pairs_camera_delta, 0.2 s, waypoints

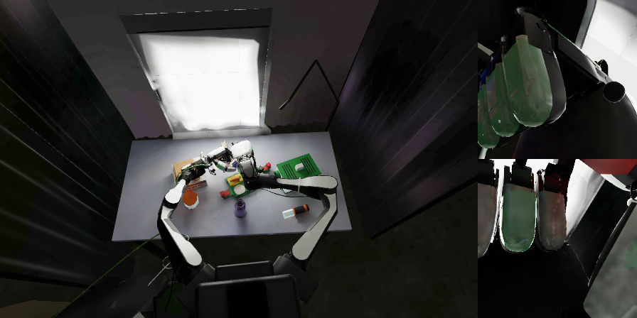R 11 6 1234, -53 31 79, 13 95 -28, 57, tips 47 111 72, 48 30 76, 23 73 8, 36 71 -7, 49 71 -22. L -15 32 1306, 90 27 -33, 41 -78 47, 29, tips 28 -100 76, 27 -42 79, 18 -73 13, 35 -70 1, 50 -70 -13. Camera 1280, -2 -51 -86

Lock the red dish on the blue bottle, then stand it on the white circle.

R: position x=+9 y=-8 z=-14 rotation rx=+1.3 ry=-1.9 rz=-1.2 grip=+20 thumb thumb_x=-1 thumb_y=+5 thumb_z=+0 index index_x=-1 index_y=-6 index_z=+1 little little_x=+0 little_y=+0 little_z=+0 | L: position x=+0 y=+0 z=+2 rotation rx=+0.2 ry=-0.3 rz=+0.1 grip=-29 thumb thumb_x=+0 thumb_y=-1 thumb_z=+0
